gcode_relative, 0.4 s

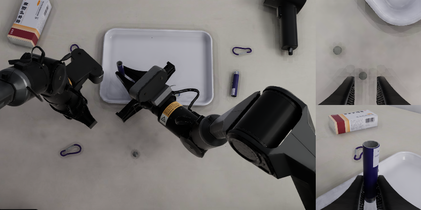R 342 76 56, 66 72 -23, 74 -67 0, 12. L 274 183 33, 8 -8 -99, -69 -72 1, 20. Camera -6 11 856, 33 -1 -94, 1 -100 1

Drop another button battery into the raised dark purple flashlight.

T1 G91 G1 X0.0 Y0.0 Z0.0 A0.0 B0.0 C0.0 S6.5
T2 G91 G1 X1.8 Y-0.7 Z-14.3 A0.1 B0.1 C-0.3 S21.2
